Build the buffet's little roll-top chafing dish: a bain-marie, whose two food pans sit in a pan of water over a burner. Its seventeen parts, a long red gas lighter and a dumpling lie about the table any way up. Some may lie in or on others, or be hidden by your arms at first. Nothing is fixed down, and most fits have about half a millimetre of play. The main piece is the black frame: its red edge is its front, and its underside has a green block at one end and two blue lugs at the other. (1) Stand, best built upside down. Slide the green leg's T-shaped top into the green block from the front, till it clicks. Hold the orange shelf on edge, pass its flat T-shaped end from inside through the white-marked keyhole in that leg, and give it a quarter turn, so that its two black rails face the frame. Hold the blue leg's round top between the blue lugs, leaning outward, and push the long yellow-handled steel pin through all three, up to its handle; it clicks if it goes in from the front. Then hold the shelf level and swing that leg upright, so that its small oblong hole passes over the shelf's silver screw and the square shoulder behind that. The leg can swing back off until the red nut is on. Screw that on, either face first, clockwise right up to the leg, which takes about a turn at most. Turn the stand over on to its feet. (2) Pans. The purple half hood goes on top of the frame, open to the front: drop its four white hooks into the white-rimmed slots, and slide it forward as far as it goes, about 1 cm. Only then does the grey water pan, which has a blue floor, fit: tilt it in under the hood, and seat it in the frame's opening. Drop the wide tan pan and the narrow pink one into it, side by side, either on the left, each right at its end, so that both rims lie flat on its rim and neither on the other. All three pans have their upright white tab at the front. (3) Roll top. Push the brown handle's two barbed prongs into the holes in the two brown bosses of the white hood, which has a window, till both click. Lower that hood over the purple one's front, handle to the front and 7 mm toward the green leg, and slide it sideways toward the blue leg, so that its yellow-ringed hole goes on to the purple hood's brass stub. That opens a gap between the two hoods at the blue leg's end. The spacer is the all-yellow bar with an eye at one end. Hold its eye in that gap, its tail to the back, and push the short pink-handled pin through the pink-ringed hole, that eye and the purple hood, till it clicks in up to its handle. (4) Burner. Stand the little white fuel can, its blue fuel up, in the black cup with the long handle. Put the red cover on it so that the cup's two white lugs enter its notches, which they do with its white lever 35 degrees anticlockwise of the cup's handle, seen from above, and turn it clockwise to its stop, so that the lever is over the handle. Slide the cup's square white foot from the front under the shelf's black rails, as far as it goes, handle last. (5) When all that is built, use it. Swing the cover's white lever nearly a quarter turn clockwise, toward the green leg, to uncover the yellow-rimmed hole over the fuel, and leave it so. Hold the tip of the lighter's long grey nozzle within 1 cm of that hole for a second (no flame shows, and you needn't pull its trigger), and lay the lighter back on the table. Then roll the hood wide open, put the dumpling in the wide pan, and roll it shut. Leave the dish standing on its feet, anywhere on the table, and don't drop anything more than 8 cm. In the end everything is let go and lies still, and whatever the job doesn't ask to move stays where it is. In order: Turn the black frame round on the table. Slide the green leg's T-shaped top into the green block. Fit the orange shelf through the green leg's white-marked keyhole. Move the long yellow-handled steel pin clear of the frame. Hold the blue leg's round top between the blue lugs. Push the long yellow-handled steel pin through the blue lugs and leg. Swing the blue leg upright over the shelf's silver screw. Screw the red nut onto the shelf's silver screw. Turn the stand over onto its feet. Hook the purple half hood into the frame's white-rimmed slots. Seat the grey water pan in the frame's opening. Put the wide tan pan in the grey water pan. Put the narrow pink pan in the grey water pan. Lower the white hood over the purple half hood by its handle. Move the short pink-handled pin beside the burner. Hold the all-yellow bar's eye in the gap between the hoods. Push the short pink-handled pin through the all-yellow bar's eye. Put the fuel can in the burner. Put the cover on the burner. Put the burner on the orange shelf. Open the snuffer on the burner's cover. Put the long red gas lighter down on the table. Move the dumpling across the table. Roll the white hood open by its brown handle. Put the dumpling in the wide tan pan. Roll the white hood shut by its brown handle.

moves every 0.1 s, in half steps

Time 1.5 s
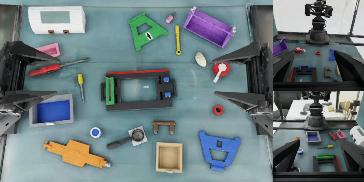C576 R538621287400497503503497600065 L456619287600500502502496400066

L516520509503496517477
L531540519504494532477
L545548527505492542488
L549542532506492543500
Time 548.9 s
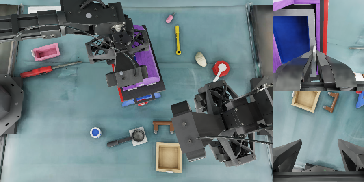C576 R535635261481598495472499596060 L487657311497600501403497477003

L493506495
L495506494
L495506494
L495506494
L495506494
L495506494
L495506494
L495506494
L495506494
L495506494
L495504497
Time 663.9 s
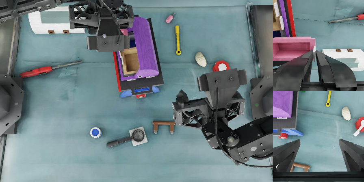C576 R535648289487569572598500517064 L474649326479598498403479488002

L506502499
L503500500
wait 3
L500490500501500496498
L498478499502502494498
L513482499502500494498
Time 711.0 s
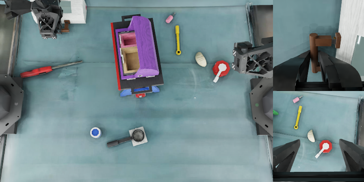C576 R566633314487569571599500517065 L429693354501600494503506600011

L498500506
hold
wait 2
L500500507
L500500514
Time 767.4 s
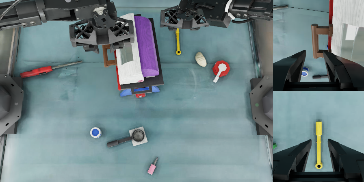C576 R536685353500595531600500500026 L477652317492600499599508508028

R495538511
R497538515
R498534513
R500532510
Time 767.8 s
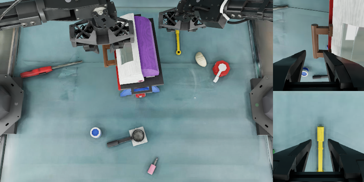C576 R535690355499595531600500501026 L477652317492600499599508508028

R500530510
R503526507
R503526507
R503524507
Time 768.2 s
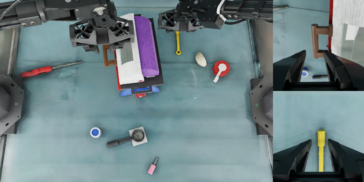C576 R535694356499595532600501501026 L477652317492600499599508508028

R503526507
R503524507
R504518505
R503512502
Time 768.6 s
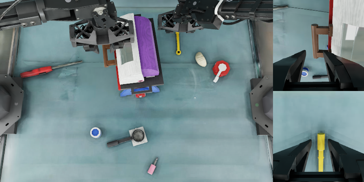C576 R535696357499595532600501501026 L477652317492600499599508508028

R503510502
R503510502
R503508502
R503508502
R503508502
R503508500
R503508500
R503508500
R503508500
R503506500
R503506500
R503506500
R503506500
R503506500
R504504501
R504504501
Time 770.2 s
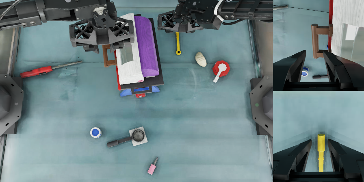C576 R535697357499595532600501501026 L477652317492600499599508508029

hold
hold
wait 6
R498500499501498498474
R500500500500500500474
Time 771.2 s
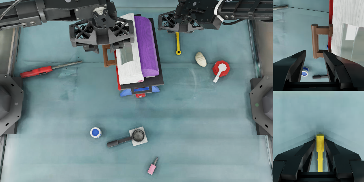C576 R535697357499595531600501501012 L477652317492600499599508508029

R500500500500500500487
R498500499500500500490
R500500500500500500490
R500500500500500500490
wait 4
R500476500
R500452500
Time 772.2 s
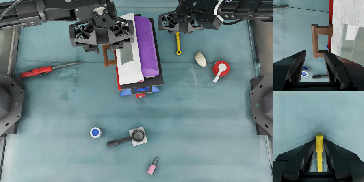C576 R536696357501595531600499500011 L477652317492600499599508508029

R503440495500484497490
R502436494501470496490
R502446490501462496490
R508456486499460494490
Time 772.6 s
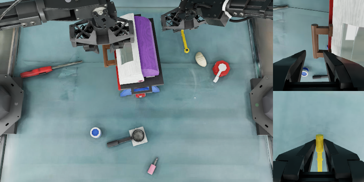C576 R537690355500596529599495516011 L477652317492600499599508508029

R513464482499458492490
R514466480499458492490
R515468479497458493490
R513470478497458493490
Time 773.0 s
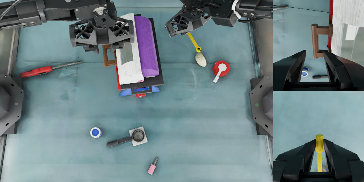C576 R541685351499597526588489545011 L477652317492600499599508508029

R512470476497458493490
R512472476497458493490
R513472475499456494490
R513474475499456494490
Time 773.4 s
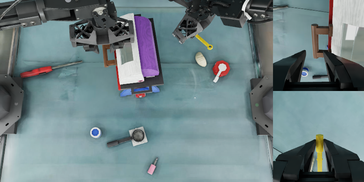C576 R543682348497597523574486565011 L477652317492600499599508508029

R511474474498456496490
R509474472496456495490
R509478470496456495490
R509478470498456496490
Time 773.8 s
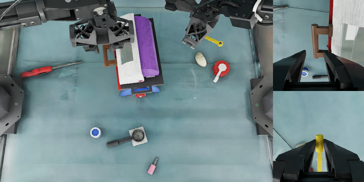C576 R547679344496598520550485585011 L477652317492600499599508508029

R507478469498456496490
R506480467498456496490
R507482466498456496490
R504484466498454496490
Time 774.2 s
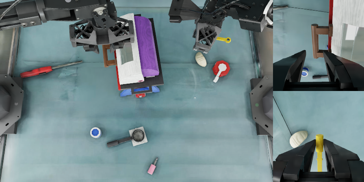C576 R549676339494598517524485596011 L477652317492600499599508508029

R504484466498454496490
R504486463497454498490
R504488463497454498490
R504488463497454498490
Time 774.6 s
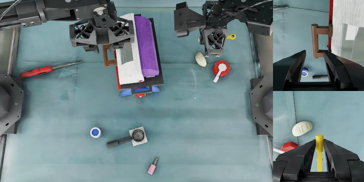C576 R551674335493599513495487599011 L477652317492600499599508508029

R502488462497454498490
R502490462495454497490
R502492462495454497490
R502494462497456498490
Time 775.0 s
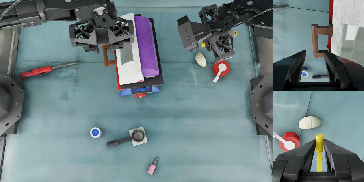C576 R553673330493599509471489595011 L477652317492600499599508508029

R502494462497456498490
R500496461495454497490
R500498461494454498490
R500500461494454498490
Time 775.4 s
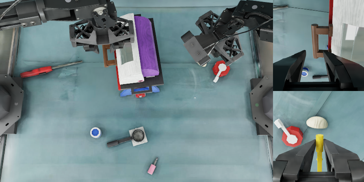C576 R554672325492600505442492581011 L477652317492600499599508508029

R499500463494454498490
R499502460495454497490
R498504462494454498490
R498506462492454497490
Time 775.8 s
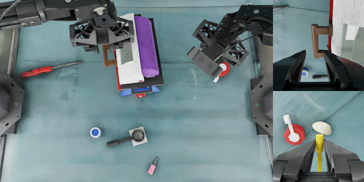C576 R554673320493600501424494564011 L477652317492600499599508508029

R496508463491456496490
R495508462492456497490
R492512463491454496490
R494516464490454493490
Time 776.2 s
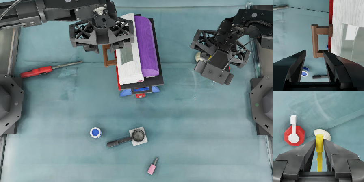C576 R554674315496600495407498538011 L477652317492600499599508508029

R492520465490454493490
R489518468489454495490
R485520472487454494490
R482520473487456494490
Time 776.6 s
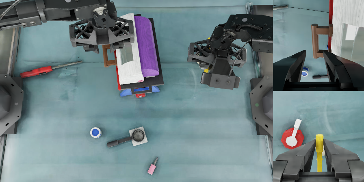C576 R553677311502599489401503514011 L477652317492600499599508508029

R477518477486456495490
R476518478485454497490
R477520481485456497490
R474520484486456500490
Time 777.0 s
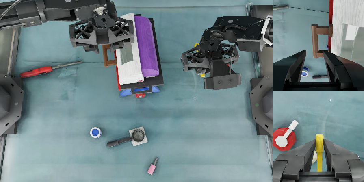C576 R551681309509598482402506482011 L477652317492600499599508508029

R473522483483456500490
R471522485483456500490
R474528489484460501490
R477530491484464501490
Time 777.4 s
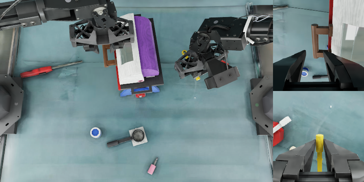C576 R548686308514596476410503457011 L477652317492600499599508508029

R480522493489476502490
R486518495494490501490
R491518496
R491518496
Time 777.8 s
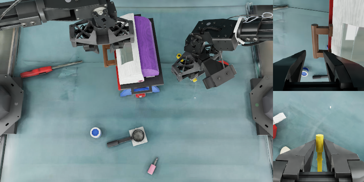C576 R546690308515596475413501451011 L477652317492600499599508508029

R495518494
R496518492
R500518490
R502520490
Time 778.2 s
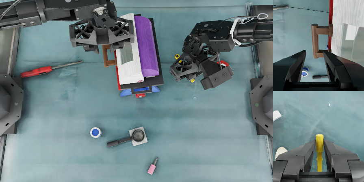C576 R545693308514596475413500451011 L477652317492600499599508508029

R502514490
R502508490
R502504490
R502504490
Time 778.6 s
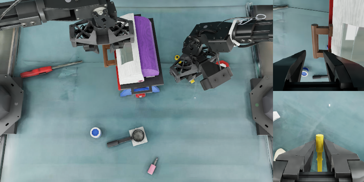C576 R545694308514596475413500451011 L477652317492600499599508508029

R501502491
R501502491
R501502491
R501502491
R501502491
R501502491
R502502494
R502500497
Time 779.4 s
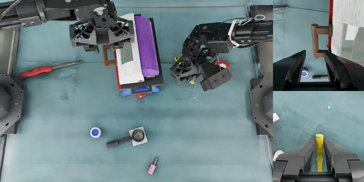C576 R545694307515595474413500451011 L477652317492600499599508508029

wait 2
R501506498
R500512500
R500510500
R499512502
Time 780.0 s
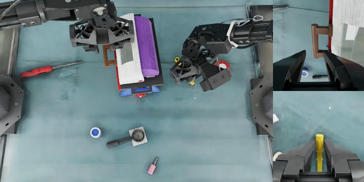C576 R546695307515595474413500451011 L477652317492600499599508508029

R499514502
R499512502
R499506502
hold
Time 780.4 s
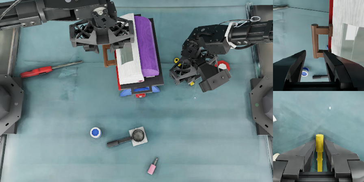C576 R546697307515595474413500451011 L477652317492600499599508508029

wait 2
R500500500500500500520
R500500500500500500520
R500500500500500500515
hold
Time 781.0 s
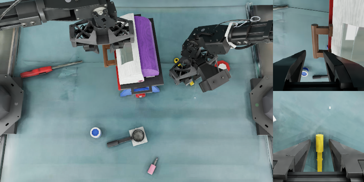C576 R545697307515595474413500451029 L477652317492600499599508508029

hold
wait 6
R497474508
R494446513
R489438516501510506500
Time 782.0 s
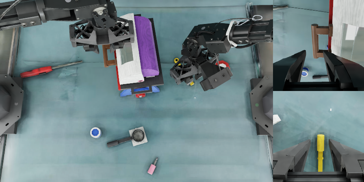C576 R546695306518595473414501449029 L477652317492600499599508508029

R485442519502520511500
R489460516501534516500
R491474513500542517500
R495484507500546517500
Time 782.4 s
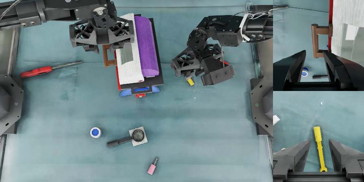C576 R544688308505596471406495467029 L477652317492600499599508508029

R498488503499548516500
R499488502499548516500
R499490502499548516500
R498490503497548515500
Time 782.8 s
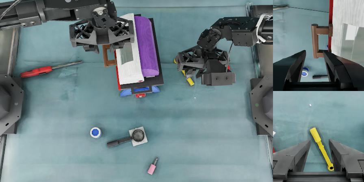C576 R544687307490595471401487490029 L477652317492600499599508508029

R499492502497548515500
R499492504495548514500
R500492503495548514500
R500494503495550514500
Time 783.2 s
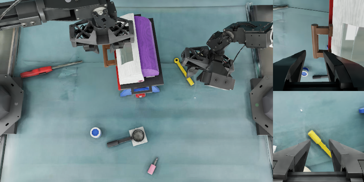C576 R544686306475593473404480518029 L477652317492600499599508508029

R499494502495550514500
R499494502494550513500
R499494502494548513500
R500496500494548513500
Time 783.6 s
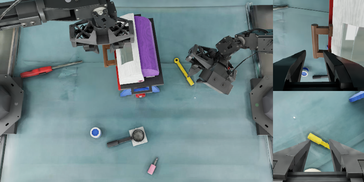C576 R544686306462590480415474545029 L477652317492600499599508508029

R500496500494548513500
R501496496492546511500
R499496494491546513500
R500498497491546513500
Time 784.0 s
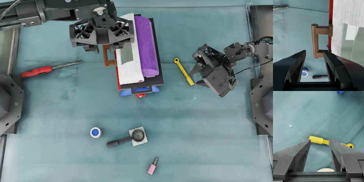C576 R544685305450586490436471571029 L477652317492600499599508508029

R500498497489546512500
R501498496489546512500
R501498496489546512500
R501498496489546512500
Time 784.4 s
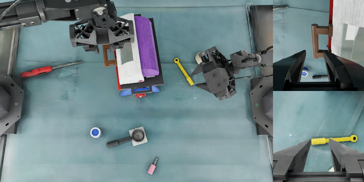C576 R544685304443582498457472586029 L477652317492600499599508508029

R501498496489546512500
R502498497489546512500
R502500497488544511500
R502500497488544511500
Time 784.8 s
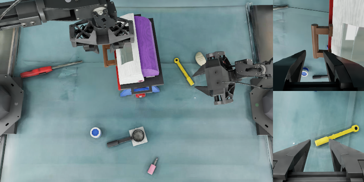C576 R544685304439578511487477596029 L477652317492600499599508508029

R502500497488546511500
R503502495488546511500
R503502495488544511500
R502502497489544509500
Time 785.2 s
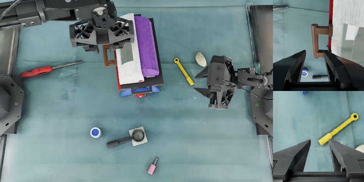C576 R545685303438576520513484598029 L477652317492600499599508508029

R504502498490544508500
R505504496490544508500
R505506496490546508500
R505504496493546507500
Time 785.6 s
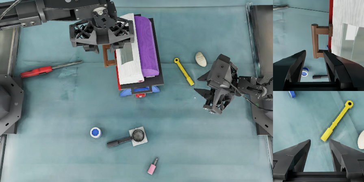C576 R546686302441574532540492591029 L477652317492600499599508508029

R502502497494546508500
R497500498496546509500
R492498497496546509500
R492498497499546509500
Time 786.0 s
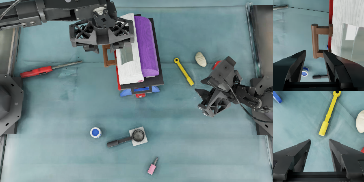C576 R548687302451574546567498574029 L477652317492600499599508508029

R492500497501546508500
R491500499503546507500
R492500501504546508500
R492498501504530505500
